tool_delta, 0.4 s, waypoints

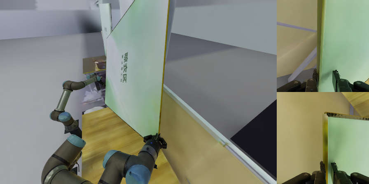R 120 590 309, 41 51 76, -91 18 37, 12. L -592 1017 1460, 79 45 -43, -11 -58 -81, 26. Camera 1195, 0 62 78, 100 0 0

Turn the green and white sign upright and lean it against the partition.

R499500500500500500488 L504500502500500500474
